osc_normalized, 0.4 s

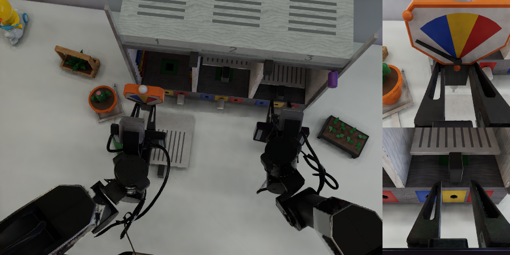R 432 -108 65, 95 5 -32, 5 -100 0, 31. L 373 176 102, 98 4 -17, 4 -100 0, 26. Camera 147 42 855, 25 4 -97, 16 -99 0

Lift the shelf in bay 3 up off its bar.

[0.064, 0.000, 0.000, -0.011, 0.013, -0.014, 0.34, 0.000, 0.000, 0.000, 0.000, 0.000, 0.000, 1.00]
